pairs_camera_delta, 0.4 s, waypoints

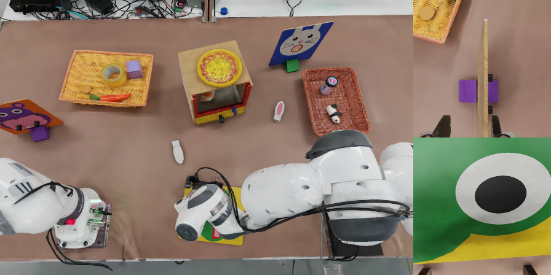R 0 164 1037, 16 -33 93, -98 -20 10, 84. L -775 -139 845, 24 29 93, 26 90 -35, 40. Camera 1034, -1 -35 -94

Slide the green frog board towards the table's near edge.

R: position x=-7 y=-3 z=+7 rotation rx=+1.4 ry=-0.7 rz=-0.4 grip=+1 | L: position x=+1 y=-1 z=+1 rotation rx=+0.1 ry=+0.1 rz=+0.0 grip=+1
